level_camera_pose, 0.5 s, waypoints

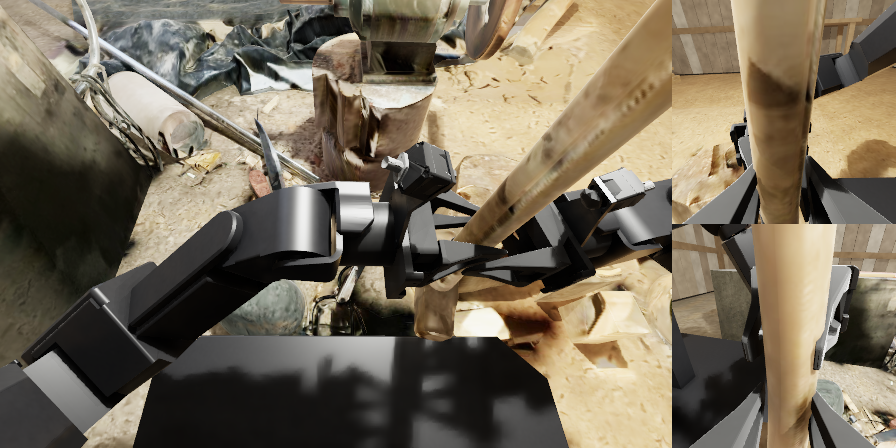R 140 287 129, -98 3 -19, -19 -3 98, 31. L 138 241 127, 100 7 2, 1 5 -100, 32. Base. Camera 759, 0 87 50, 100 -1 0
R535572282402503481481497598031 L535560282600507502501505400032 B500500500

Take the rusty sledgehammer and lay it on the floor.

R524572283402494479479496598085 L521565285599511504504500400000
